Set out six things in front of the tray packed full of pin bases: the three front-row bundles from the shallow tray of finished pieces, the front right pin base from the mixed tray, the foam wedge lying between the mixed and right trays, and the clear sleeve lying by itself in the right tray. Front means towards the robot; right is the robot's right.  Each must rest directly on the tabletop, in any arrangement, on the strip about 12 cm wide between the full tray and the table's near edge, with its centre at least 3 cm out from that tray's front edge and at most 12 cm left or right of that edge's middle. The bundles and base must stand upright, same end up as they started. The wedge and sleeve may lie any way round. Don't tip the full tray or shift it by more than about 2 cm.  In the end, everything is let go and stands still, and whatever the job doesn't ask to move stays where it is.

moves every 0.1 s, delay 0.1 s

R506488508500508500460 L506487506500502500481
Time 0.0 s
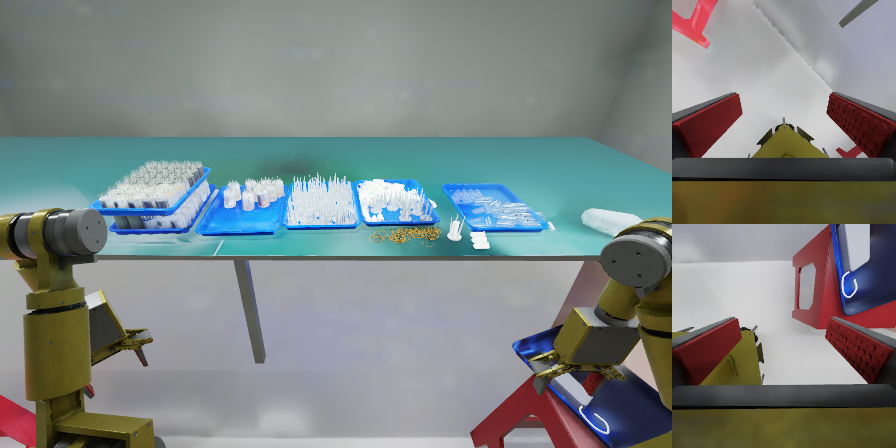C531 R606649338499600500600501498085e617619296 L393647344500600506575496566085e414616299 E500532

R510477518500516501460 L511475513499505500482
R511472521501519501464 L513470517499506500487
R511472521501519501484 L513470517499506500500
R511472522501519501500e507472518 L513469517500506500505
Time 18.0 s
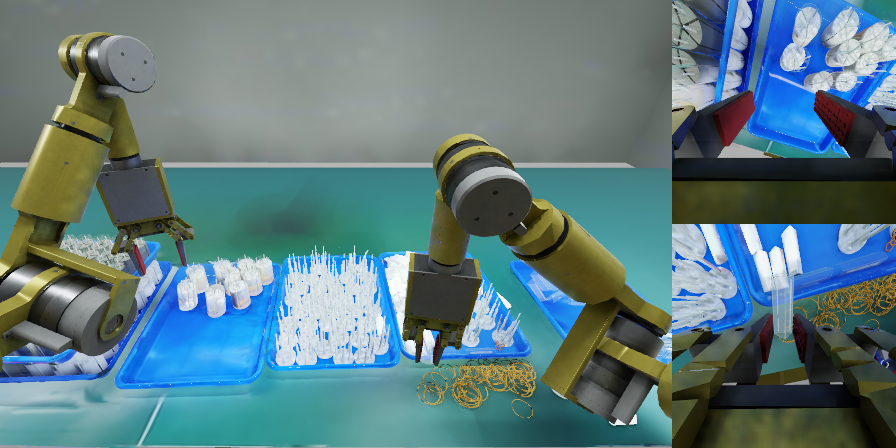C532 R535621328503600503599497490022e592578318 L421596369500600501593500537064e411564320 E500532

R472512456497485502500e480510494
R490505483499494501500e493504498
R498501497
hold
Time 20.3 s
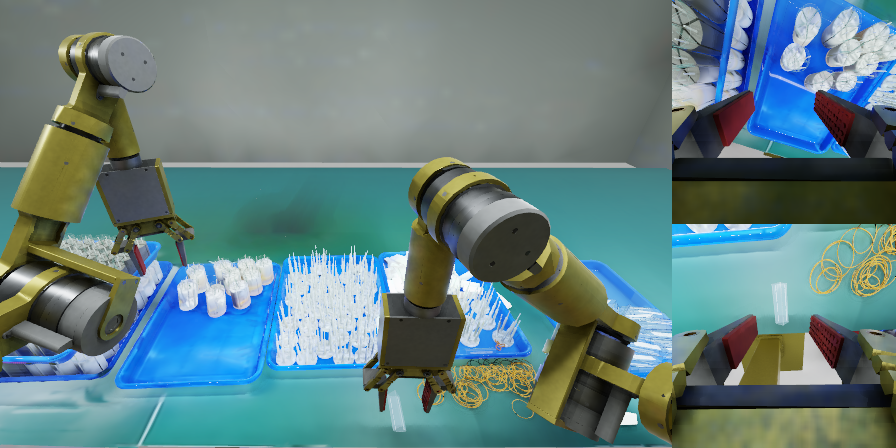C532 R531612318501600500600499495058e587573318 L421596369500600501593500537064e411564320 E500532

R521453522e525448510
R515472516
R505492505
R501500500
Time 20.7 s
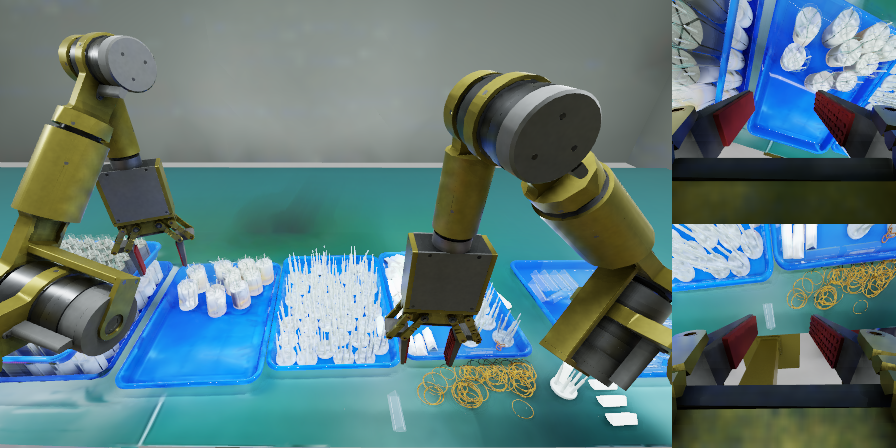C532 R536602323501600500600499494058e592563320 L421596369500600501593500537064e411564320 E500532

hold
R501500505500504500500e501499500
R506502519499513500500e509497501
R515506537498524500500e519495502
R528508555498535500500e528493502
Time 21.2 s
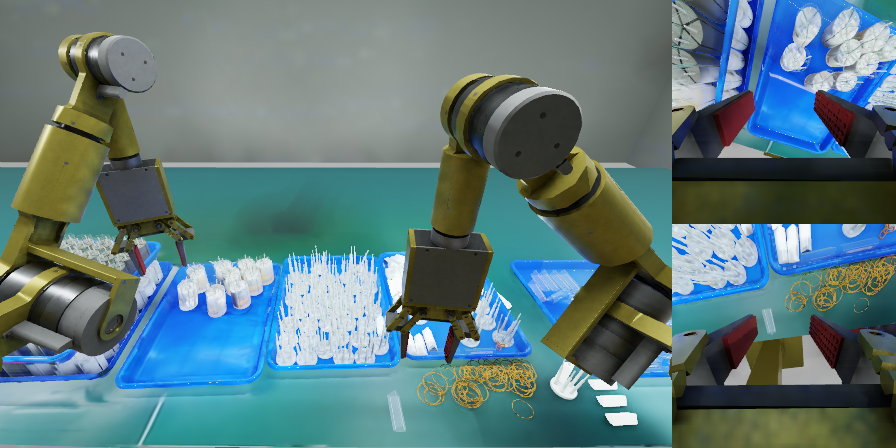C532 R538604331501600498597499476058e596562320 L421596369500600501593500537064e411564320 E500532

R542510568498543500500e534491501
R558511575498547500500e538490500
R574512575500549499500e539489498
R585512568501548498500e539489496
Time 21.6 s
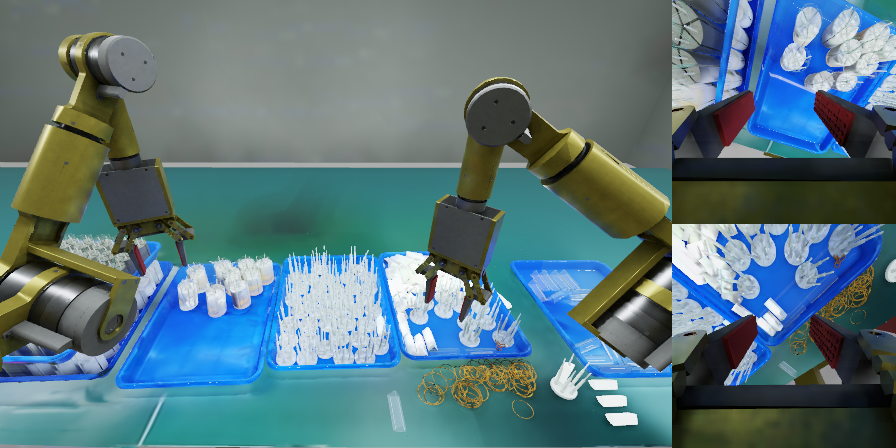C532 R561609361499600497560499420058e610558320 L421596369500600501593500537064e411564320 E500532

R590511557501544498500e536490495
R585509543501538499500e531491494
R569506528501529499500e523493495
R543503514500517499500e513495497
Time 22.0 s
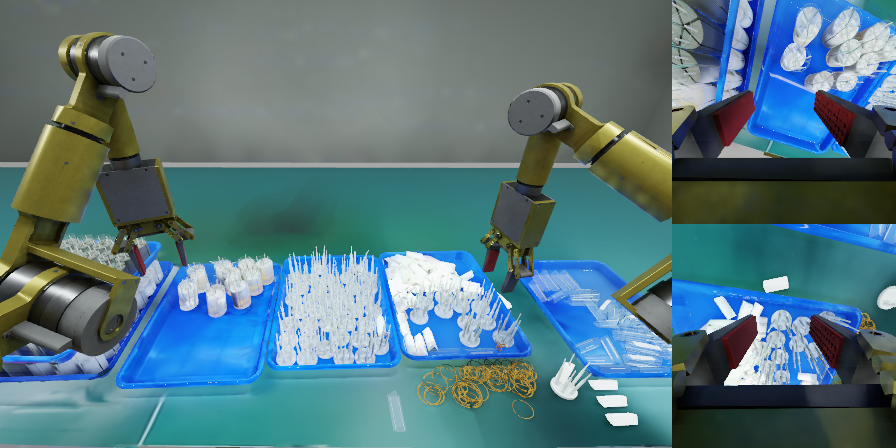C532 R596613380500600499508499400058e622555318 L421596369500600501593500537064e411564320 E500532

R516501505500506499500e504497499
R503500501
hold
hold
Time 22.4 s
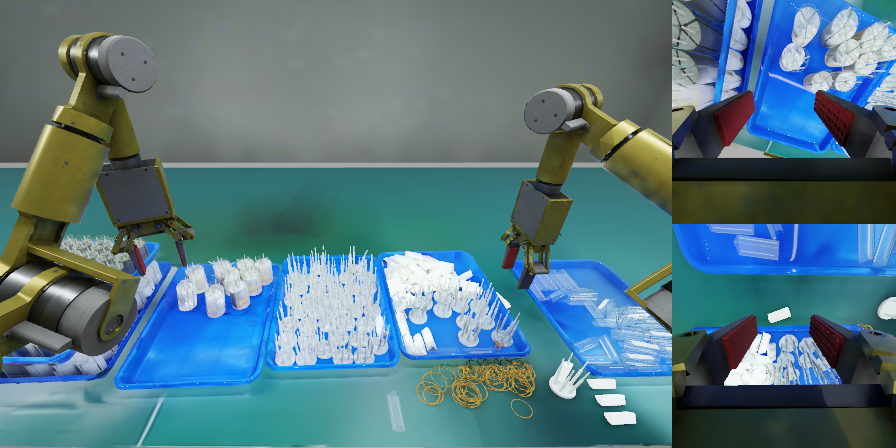C532 R600613381501600499502499400058e624555317 L421596369500600501593500537064e411564320 E500532

hold
R500513502e501508500
R499535505e503523500
R499540504e503526500
R500522501e502514500
R500506499
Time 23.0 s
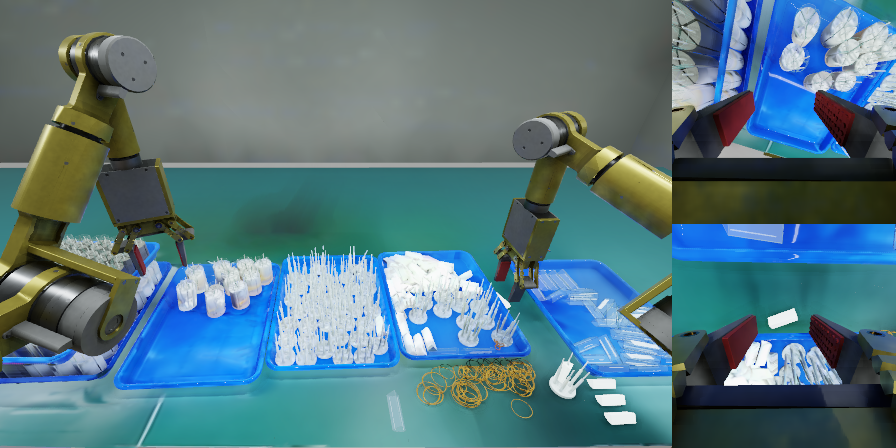C532 R599625382501600499503499400058e625561318 L421596369500600501593500537064e411564320 E500532

hold
hold
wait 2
R502503500
R503505501
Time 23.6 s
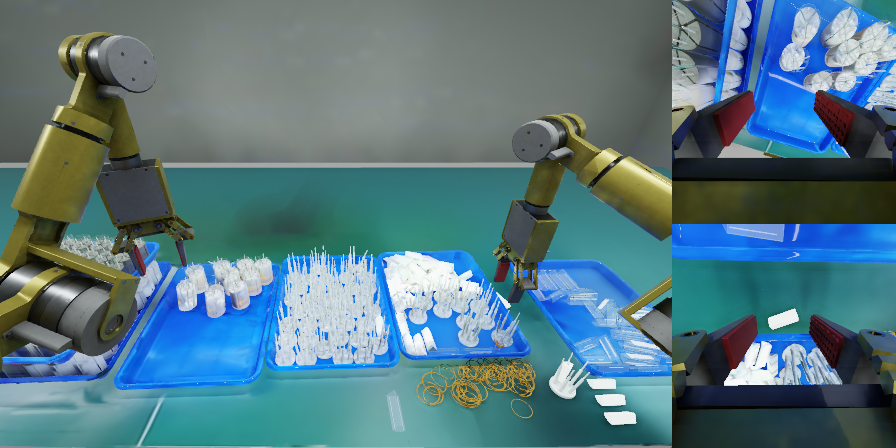C532 R599624383501600500503500400058e625562317 L421596369500600501593500537064e411564320 E500532

R502509501
R500513500
R500515499
R500514499
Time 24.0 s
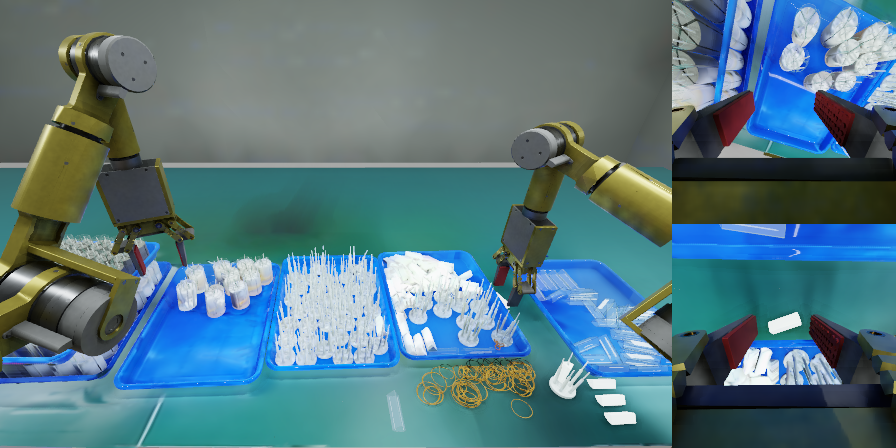C532 R599629383501600500503500400058e626564317 L421596369500600501593500537064e411564320 E500532

R500508500500500501478
R501502500500500501477
R501500500500500500484
R500500500500500500494
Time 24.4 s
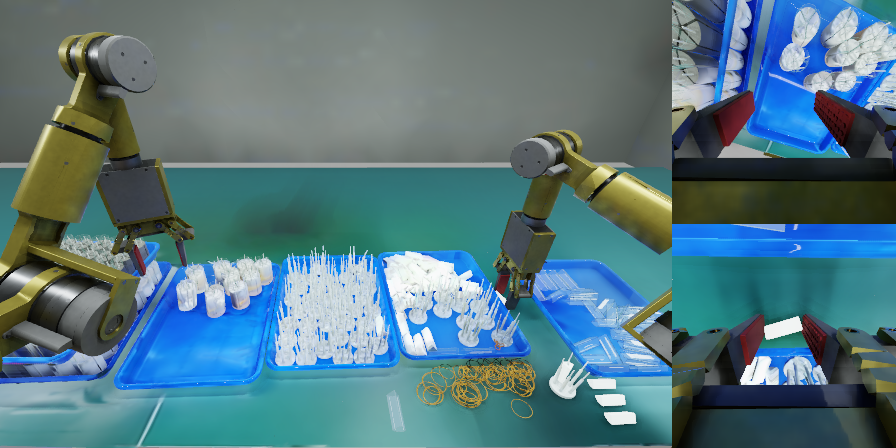C532 R600631383500600500502500400042e627566317 L421596369500600501593500537064e411564320 E500532

R500500500500500500494
R500500500500500500494
R502499500500500500504
R505498500
R503481500
R501464500
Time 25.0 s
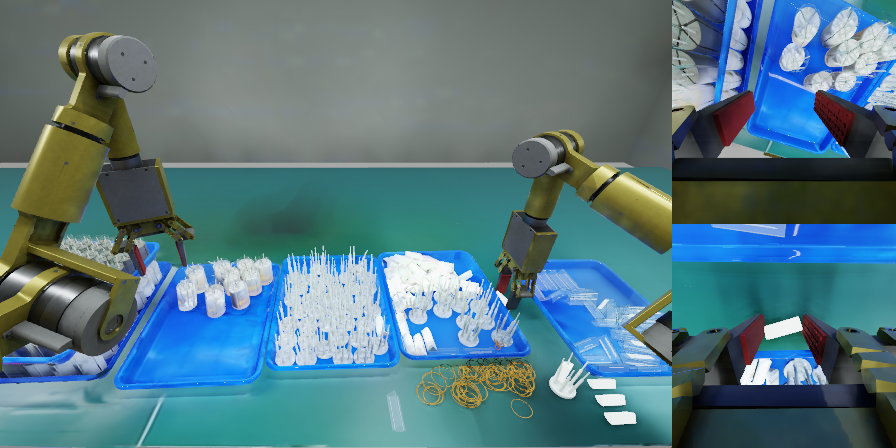C532 R602629383500600500502500400042e626563317 L421596369500600501593500537064e411564320 E500532

R499457500500507500500
R496457498500514500500
R491457495501517500500
R487457491501518500500
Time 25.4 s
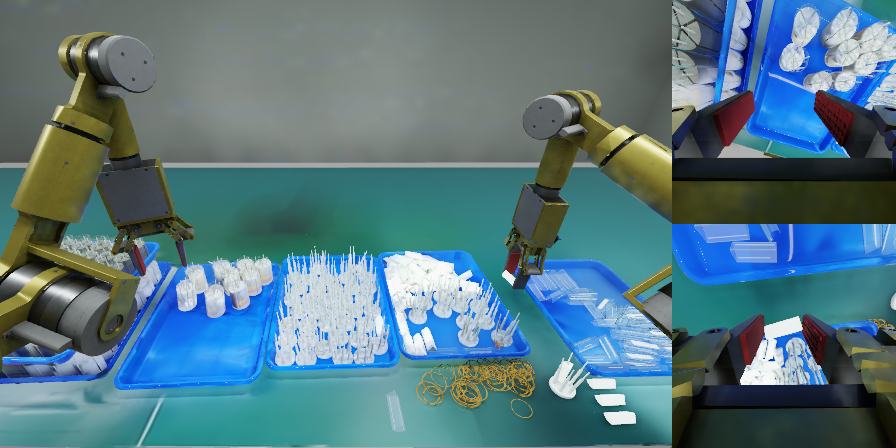C532 R599609381501600500481500402042e622552318 L421596369500600501593500537064e411564320 E500532

R481457486500518500500
R476457483500517500500
R485475490500509500500
R495493498
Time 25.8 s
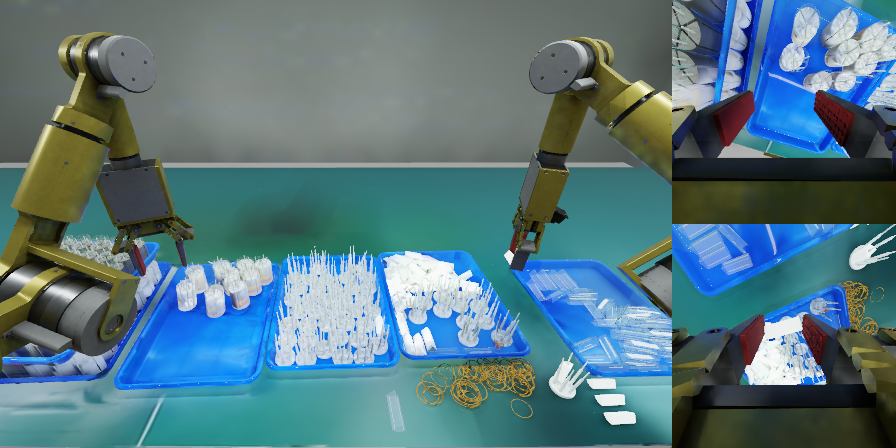C532 R592595376500600501463501407042e619546318 L421596369500600501593500537064e411564320 E500532

hold
hold
hold
R493501499501499500500e499503501
R473504495501497499500e492506503
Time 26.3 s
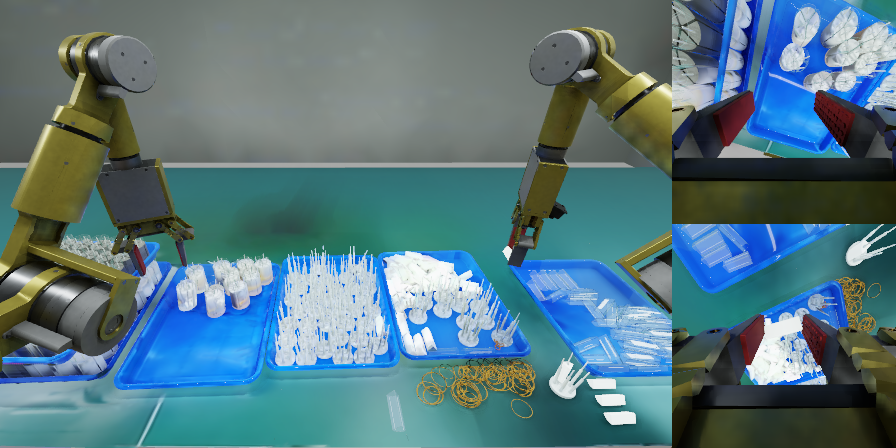C532 R591595376500600501463501407042e617546318 L421596369500600501593500537064e411564320 E500532

R447510487502494499500e481509505
R425515476502491499500e473514506
R412520461502488499500e465516505
R405522444501486499500e461518504
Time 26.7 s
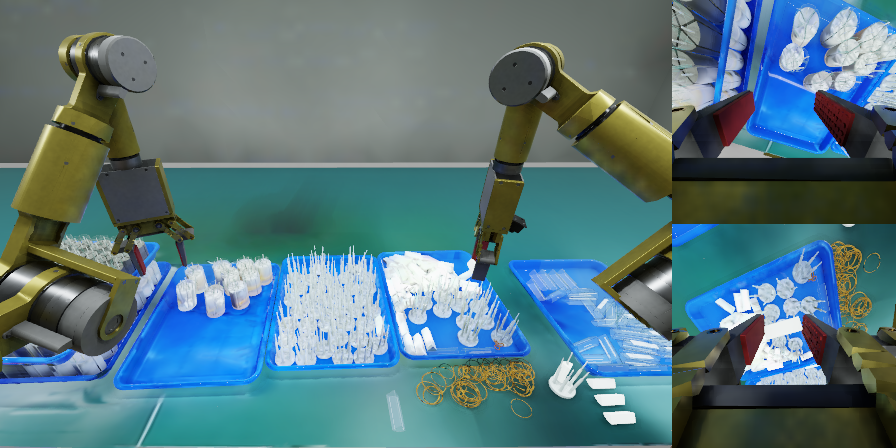C532 R563601366502600504474504404042e608550319 L421596369500600501593500537064e411564320 E500532

R408524428500485500500e458518502
R419523418499485500500e460518499
R436521415498485500500e463516497
R453517421498486501500e468514496
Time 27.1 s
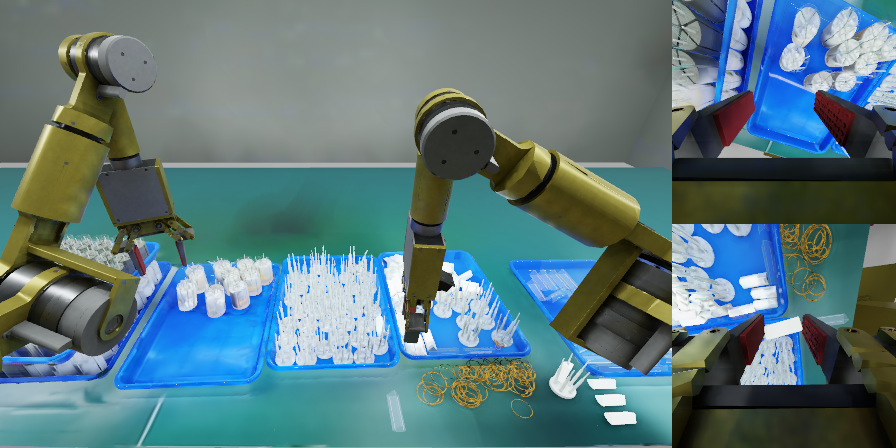C532 R528610334501600503494503400042e593557320 L421596369500600501593500537064e411564320 E500532

R470513437498490501500e476511496
R484507461498494500500e485506497
R494502485e493502499
R499501497
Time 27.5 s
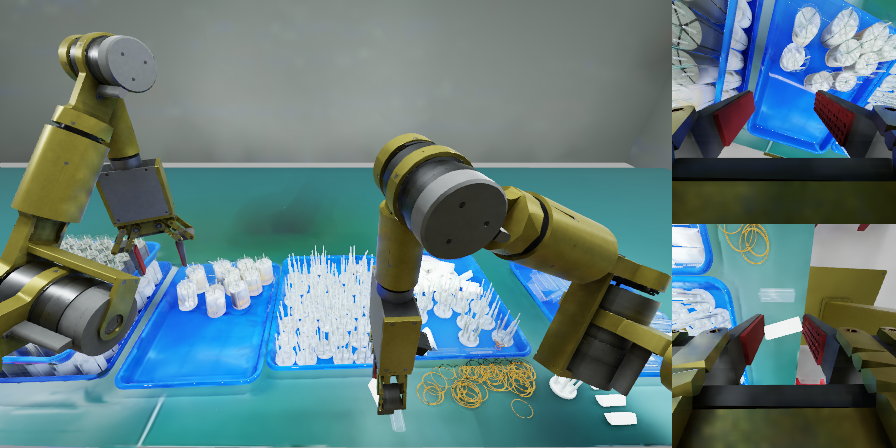C532 R520614317501600501504501400042e585561319 L421596369500600501593500537064e411564320 E500532

hold
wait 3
R499506500
R499512500
R499514500
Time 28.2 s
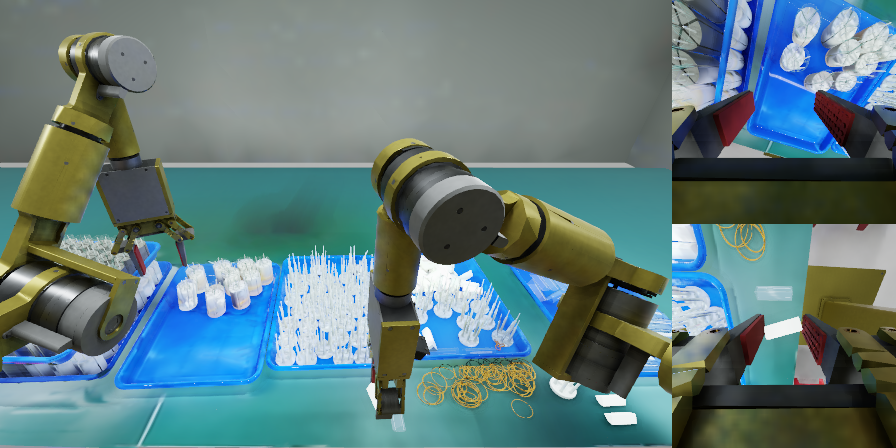C532 R519617316501600500504500400042e585564319 L421596369500600501593500537064e411564320 E500532

R499514500e495520498
R499514499e494523497
R498509498
R500509499
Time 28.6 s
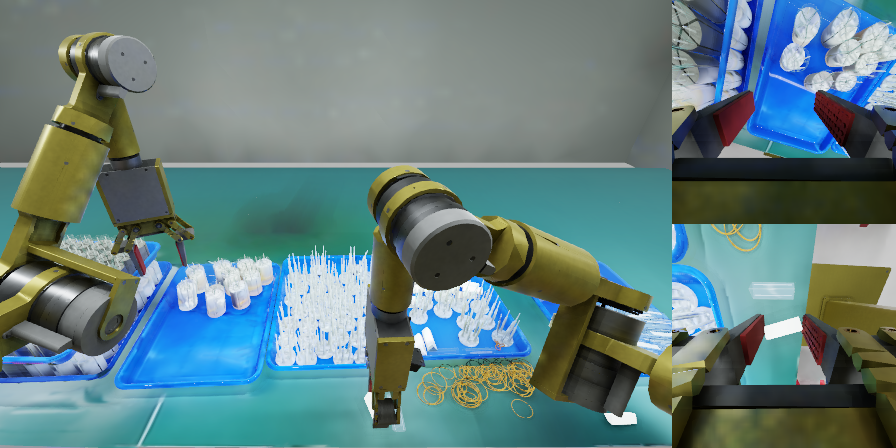C532 R519622316500600500504500400042e584570318 L421596369500600501593500537064e411564320 E500532

R500512500
R500514499e497519496
R500514500e496521496
R499515499
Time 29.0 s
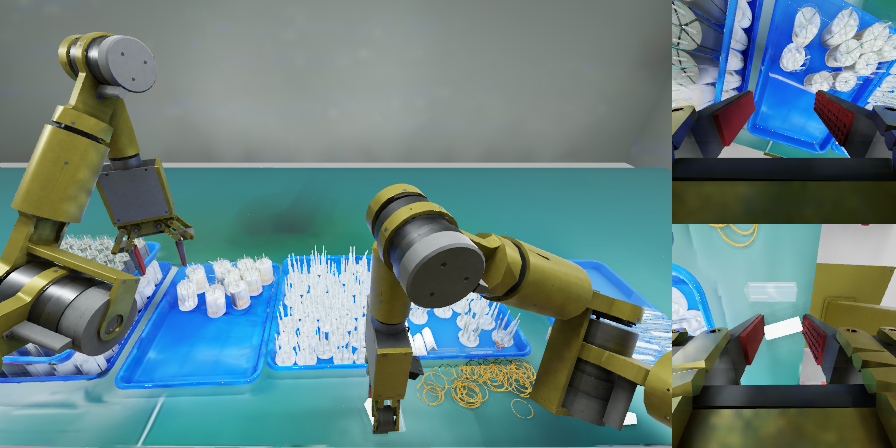C532 R519628316500600500504500400042e584575317 L421596369500600501593500537064e411564320 E500532

R500515499
R500510499
R500503500500500500514e496510497
R500500500501500500513e496508497
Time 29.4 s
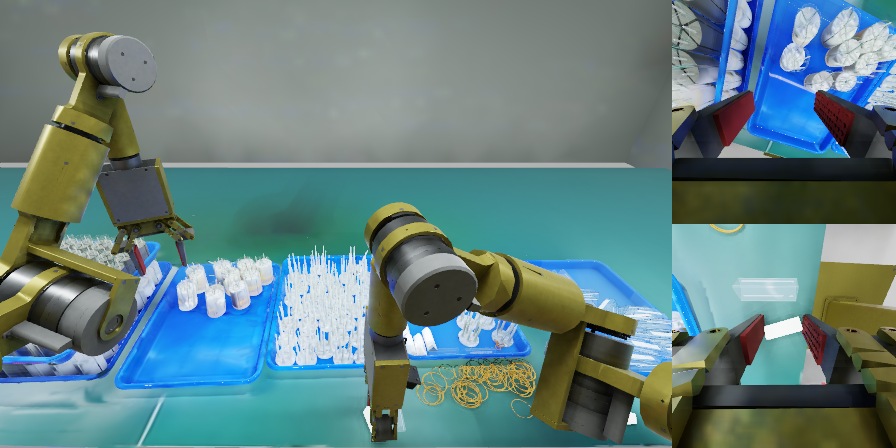C532 R519631316501600501503501400043e584578317 L421596369500600501593500537064e411564320 E500532

R499500499500500500511
hold
hold
hold
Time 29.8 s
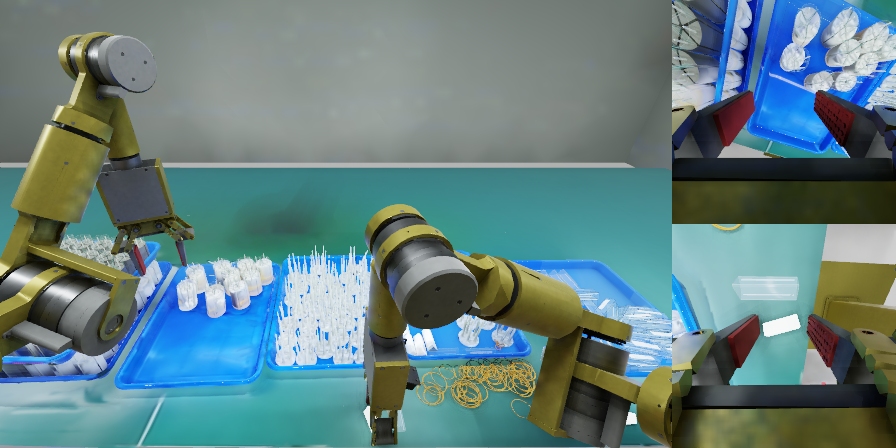C532 R519631316500600501504501400053e583579316 L421596369500600501593500537064e411564320 E500532

hold
R500485500
R500470500
R503463503
R507463505
R513464509
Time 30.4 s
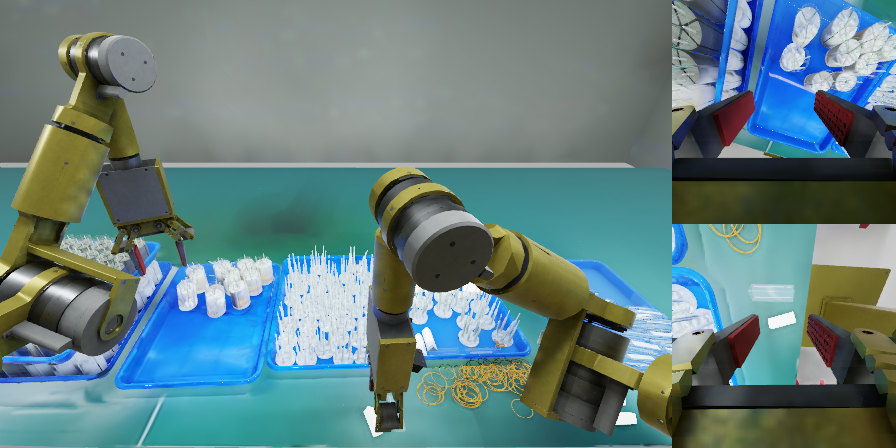C532 R520618317501600500504500400053e582572317 L421596369500600501593500537064e411564320 E500532

R518464512
R511479507e512481504
R503494502e508490502
hold
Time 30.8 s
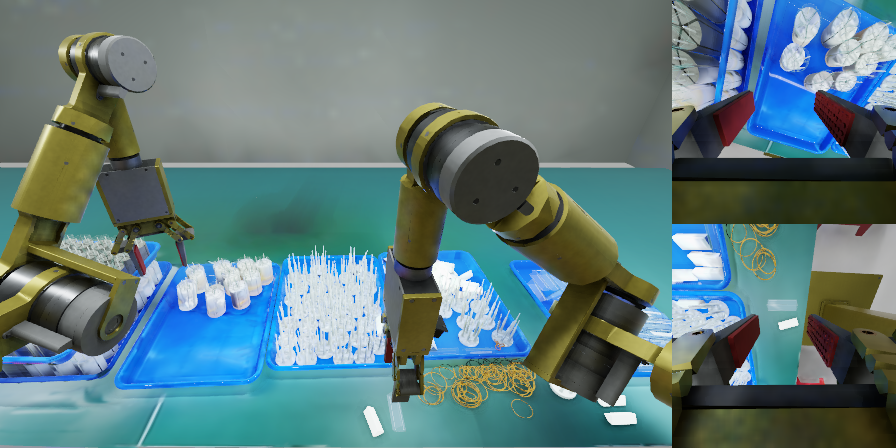C532 R525608320501600501504501400053e584565318 L421596369500600501593500537064e411564320 E500532

hold
hold
R509500512500504501500e509503502
R536500542500516502500e530511504
R573503570500529502500e554519505
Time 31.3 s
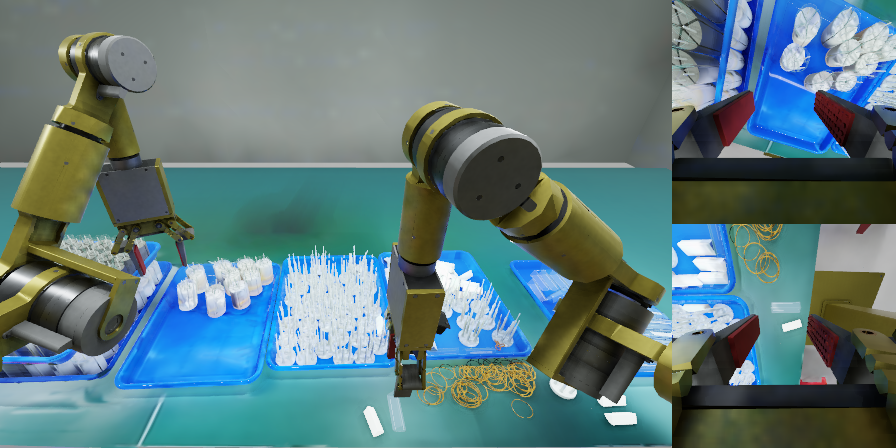C532 R531608327499600501494501400053e592567319 L421596369500600501593500537064e411564320 E500532

R606507578500538501500e569523501
R625510567499541500500e572523494
R617510544498536499500e562518490
R580506521499523498500e540510491
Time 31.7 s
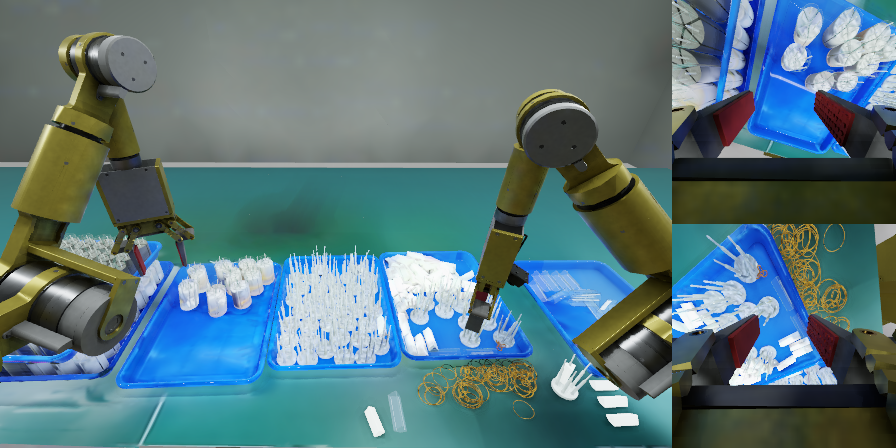C532 R579611354499600501442500419053e614574318 L421596369500600501593500537064e411564320 E500532

R532502507500509499500e516504496
R506501501
hold
hold
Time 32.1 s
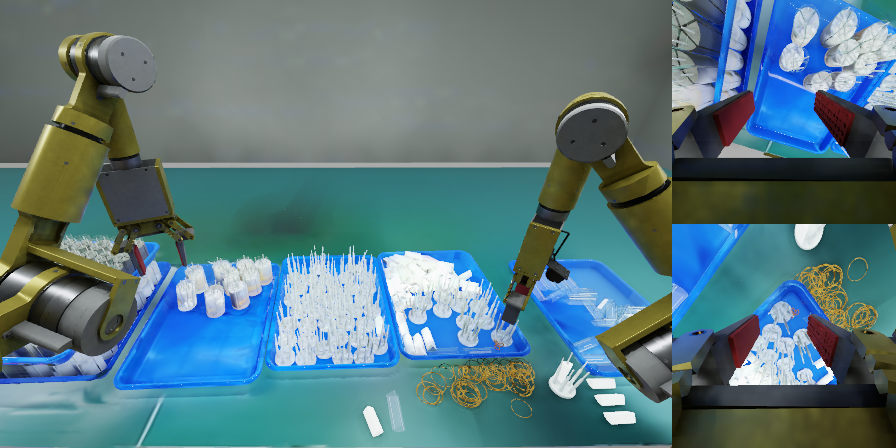C532 R587612356500600500436501423053e621576317 L421596369500600501593500537064e411564320 E500532

hold
R500499501500505500494
R501499502500510500494
R500500502500511501495
R500500502500510501500e506495500
R500506501500506500500e509497499
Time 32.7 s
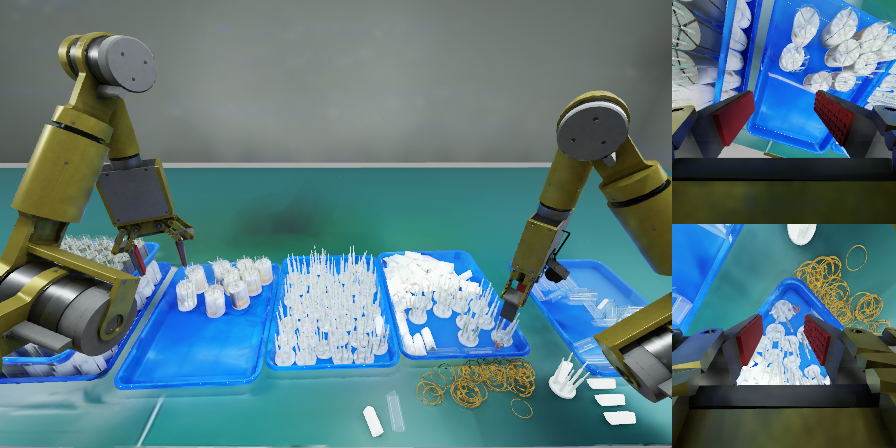C532 R586612356500600500425500433046e621577316 L421596369500600501593500537064e411564320 E500532

R502513500
R501514500
R500514500
R500515500
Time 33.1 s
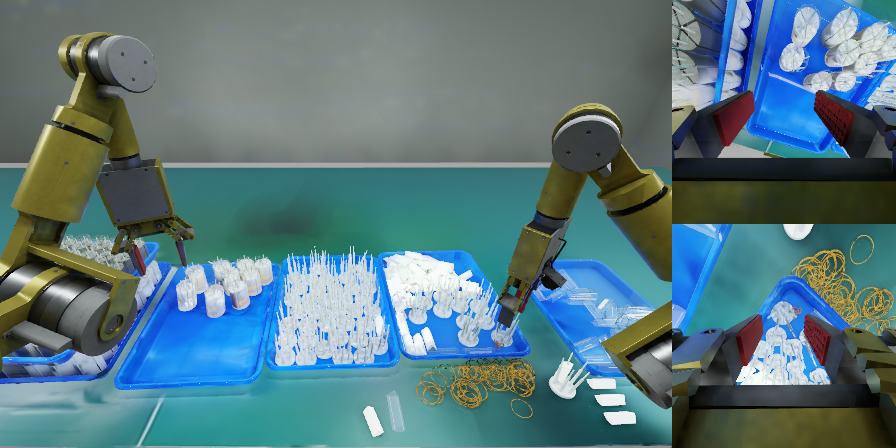C532 R587617357500600500424500435046e624579316 L421596369500600501593500537064e411564320 E500532

R500515499
R500514499
R500514500e507506497
R500508500500499500480e506502498
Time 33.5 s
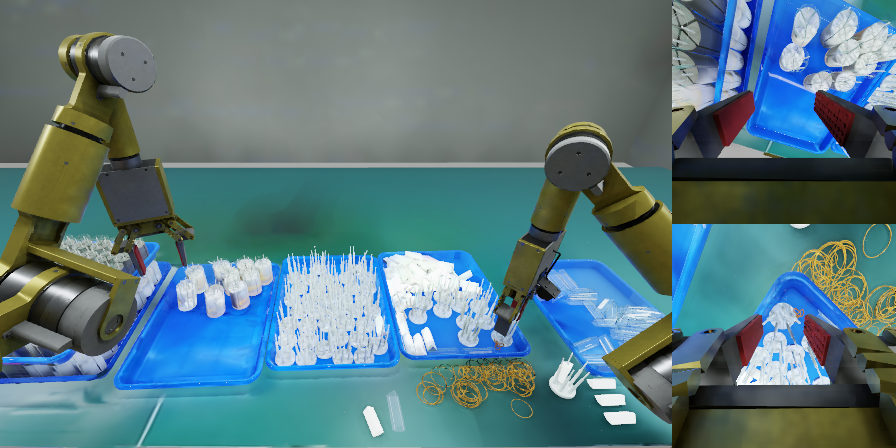C532 R587623357500600500424500435046e625582314 L421596369500600501593500537064e411564320 E500532

R502502500500500500480
R500500500500500500486
R500500500500500500495
R500500500500500500495
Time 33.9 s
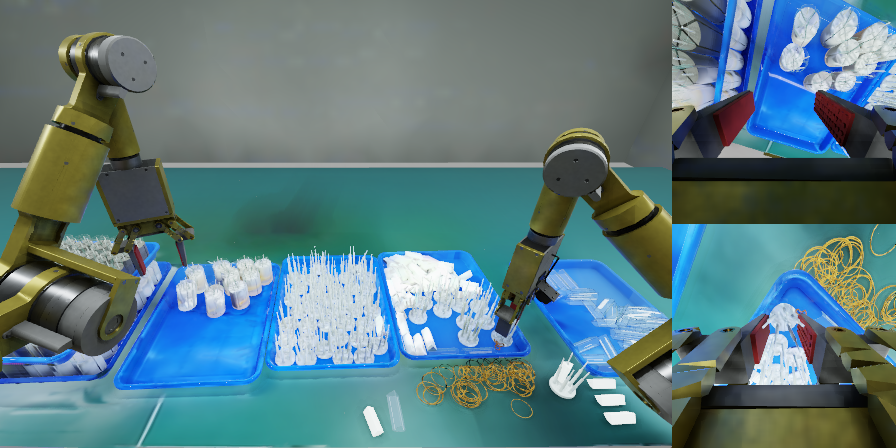C532 R587623357500600500424500435032e626581314 L421596369500600501593500537064e411564320 E500532

R500500500500500500495
R500481500500500500505
R500462500
R500454502
R499455501
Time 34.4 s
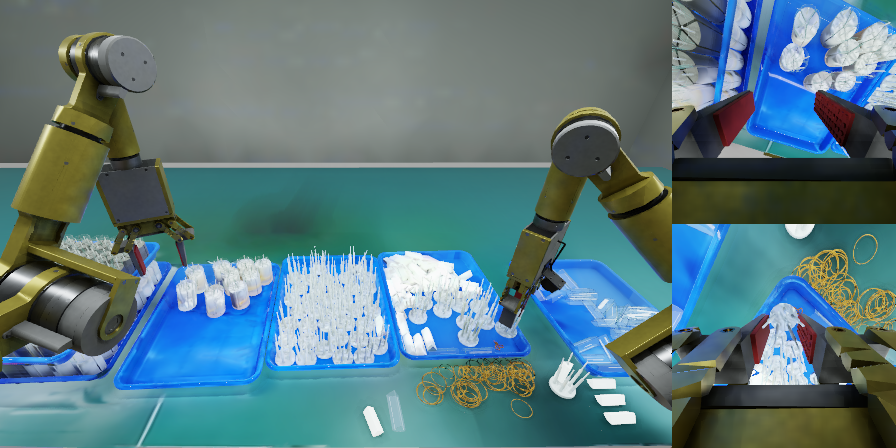C532 R587612357500600500424500434032e624574316 L421596369500600501593500537064e411564320 E500532

R494455498
R489455496e492459504
R492473498e498473502
R499492500
